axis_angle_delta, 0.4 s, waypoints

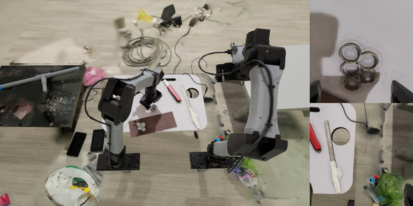R 278 -270 311, 47 0 -88, 2 -100 1, 98. L 307 63 37, -2 1 -100, 74 -68 -2, 73. Camera -158 33 848, 50 1 -86, -2 -100 -2

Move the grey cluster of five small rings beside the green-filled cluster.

right position: 0.0 0.0 0.0
left position: 0.6 -0.1 0.1; rotation: -0.60 -0.76 0.25 0.7; gripper: 7.3
